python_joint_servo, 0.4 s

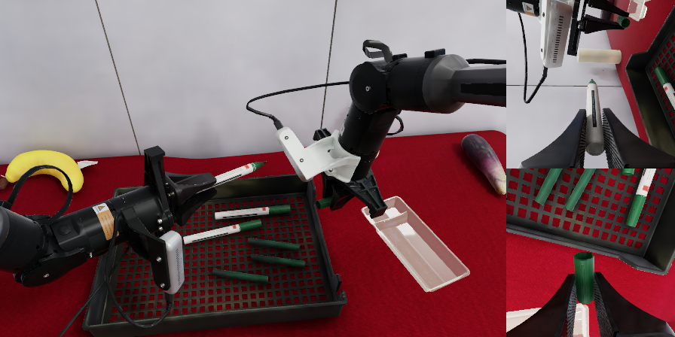R joints 19 118 -86 3 55 -90, 396 -142 102, 9 13 -99, 94 32 13, 14. L joints -14 114 -42 48 -64 69, 376 54 172, 53 -83 -15, -16 7 -98, 13. Camera -16 6 570, 73 -4 -69, -8 -100 -3
right.servo_j([0.328, 2.063, -1.492, 0.047, 0.955, -1.570])
right.gripper.move(0.014)
left.servo_j([-0.248, 1.991, -0.731, 0.833, -1.112, 1.199])
left.gripper.move(0.013)

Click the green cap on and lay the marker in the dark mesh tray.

right.servo_j([0.354, 2.078, -1.640, 0.133, 0.939, -1.480])
right.gripper.move(0.000)
left.gripper.move(0.000)
